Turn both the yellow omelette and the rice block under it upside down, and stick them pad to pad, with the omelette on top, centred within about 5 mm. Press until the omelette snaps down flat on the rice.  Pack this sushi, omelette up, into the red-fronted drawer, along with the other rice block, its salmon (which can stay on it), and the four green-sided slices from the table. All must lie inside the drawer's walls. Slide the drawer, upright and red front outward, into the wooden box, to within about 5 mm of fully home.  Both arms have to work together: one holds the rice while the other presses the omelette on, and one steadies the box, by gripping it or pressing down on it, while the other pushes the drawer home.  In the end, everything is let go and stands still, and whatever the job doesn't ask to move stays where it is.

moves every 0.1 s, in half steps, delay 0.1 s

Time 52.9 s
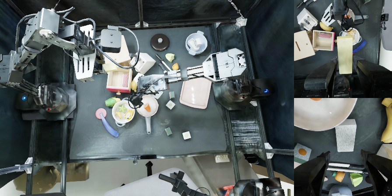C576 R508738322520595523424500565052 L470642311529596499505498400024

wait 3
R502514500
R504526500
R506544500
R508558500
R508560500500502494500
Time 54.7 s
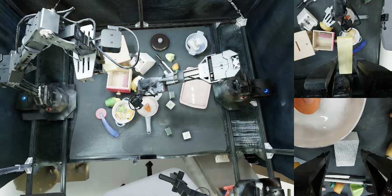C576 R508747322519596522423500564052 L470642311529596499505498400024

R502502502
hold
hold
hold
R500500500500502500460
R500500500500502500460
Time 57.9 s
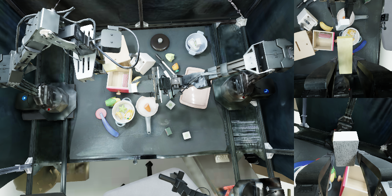C576 R485685308401505489488470595035 L470642311529596499505498400024

R466408498472496571490
R468412498474494573490
R472418496476492573490 L504512500
R476424497478492571490 L506524500
R480434495482492567490 L508538502500500496490
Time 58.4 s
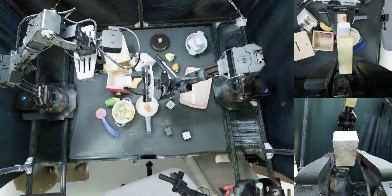C576 R479664310415448491497489599035 L471643311529596499505497400024

R484440493484492565490 L506544502
R490454491489494551490 L504538502502500496490
R495464490492494542490 L502532502
R498478492495496524490 L498516502
R502486492497496512490 L496506498
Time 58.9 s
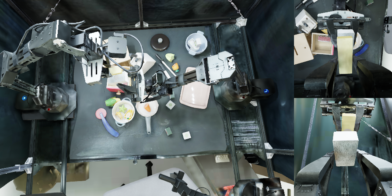C576 R478656310440420495496497600035 L473651312531595500507498400024

R503492490498498506490 L494502498
R503492490 L494500500
R503492490 L494500498
R503492490 L494498498
R502492492
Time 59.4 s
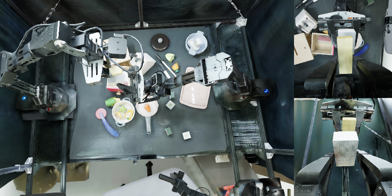C576 R478655310443418495495498600035 L473652312531595500507498400024

R500496496
hold
hold
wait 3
L504506494
L508512492502502500490
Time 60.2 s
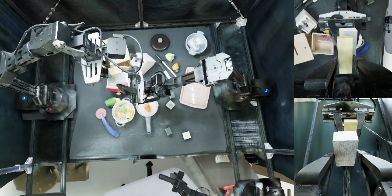C576 R478654309444417495495498600035 L473652312531595500506498400024

L513518489
L513520487
L511518491502502500490
L508516494
L504508498
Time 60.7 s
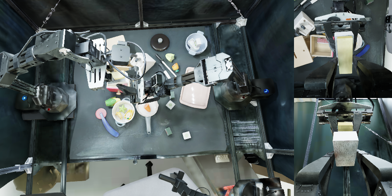C576 R478654309444417495495498600035 L475655310531595501503500400024

hold
hold
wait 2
L502506500
L504514500
L504518498500498498490
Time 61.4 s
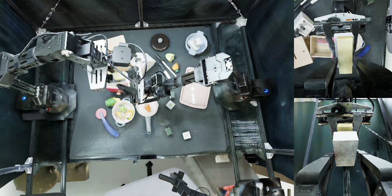C576 R478654309444417495495498600035 L475656310531595501503500400024

L506520498
L506516500
L504508500
L506508500
L506508500
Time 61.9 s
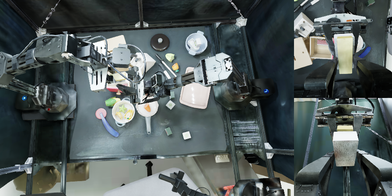C576 R478654309444417495495498600035 L475658310533594502504500400024

L504508500
L506508500
L504506498
L504508500
L504506500
L504506500
L504506500
L504506500
L504506500
L504504500
L504504500
L504506500
L504506500
L502504500
L502506500
L504504500
L504504500
L504504500
R502498500500500500525 L504504500
R500500498500498500525 L504506500
R502498500500500500521 L504504500
L494494500
L494494500
L494494500
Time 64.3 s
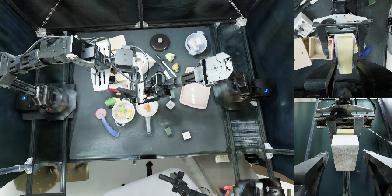C576 R478654309444417495495498600059 L477660310532595502504500400024

L494494500
R514528501501500488500 L496494500
R528552502501500476500 L496494500
R540568500507502456500 L498496500
R544572497509502442500
R544572495514504433500 L493528514496478504490
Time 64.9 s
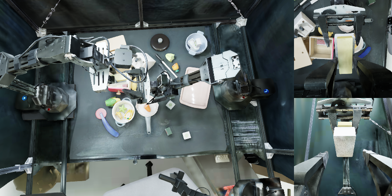C576 R482661309430428494494497600059 L476660310532595502504500400025

R545572491518506429500 L486556527491456510490
R547574489522506427500 L481594547487430515490
R549580485522502427500 L476616565485412519490
R553584483524500427500 L472630574487402519490
R557590483526498427500 L470636576489398519490
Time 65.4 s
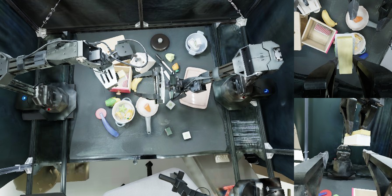C576 R490674308404474491494486599059 L471676316521598505549494413025

R561596481528496426500 L468638574491398520490
R563600482530494426500 L468640574493398520490
R565600482530490428500 L470638568495408520490
R565600482530488428500 L472636563497418518490
R565600484530486428500 L482612541499452512490
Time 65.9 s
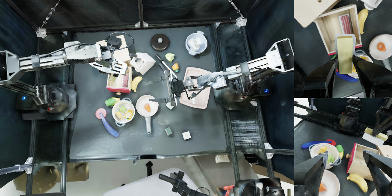C576 R502692304405528488480470593059 L464705330503600508597499474025

R565598482530484426500 L489592521500480508490
R557582483528482429500 L493554510502494504490
R555578485528480429500 L494530506
R553574485524478429495 L496516506
R551574485522478429495 L496512504
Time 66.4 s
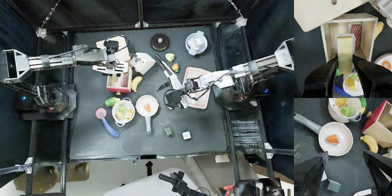C576 R516712301435575491451468581058 L462718333499600508599502489025

R549572485520480427500 L496510506
R549568485520478427500 L494510504
R545564487520478431500 L496508504
R541560488518480435500 L498506502
R531562492513484449500
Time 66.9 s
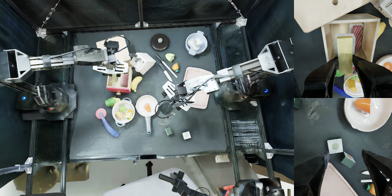C576 R528727299482598498428488569055 L462719333498600509599503489025

R520564493508488462500
R510546495505492478500
R502526494503494490500
R500516494500496494500
R498514494
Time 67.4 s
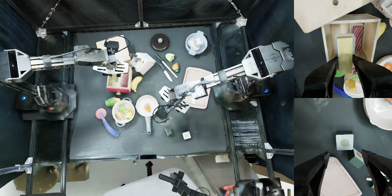C576 R532735299501600503424499564055 L462719333497600509599503489025

R498514494
R498514496
R500510496
R500506496
R500504498
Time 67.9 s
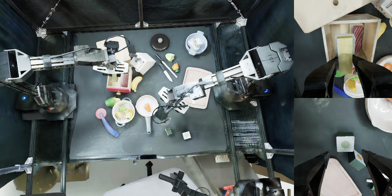C576 R532736298503600503423500564055 L462719333497600509599503489025

hold
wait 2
R500512500 L500516500502500506490
R502526502500502500500 L500534498503500514490
R504542502 L500556496507500518490
R506550502 L504568496507500516490
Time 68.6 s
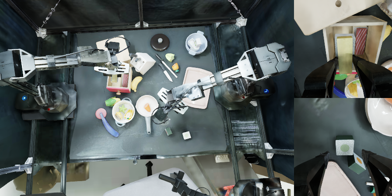C576 R531739298502600503423500563055 L461723334492599510599509491025

R506548502 L506572498505502510490
R508540502 L504572500504504504490
R508524504 L500560502
R510512505 L500546500
R510506505 L500526498
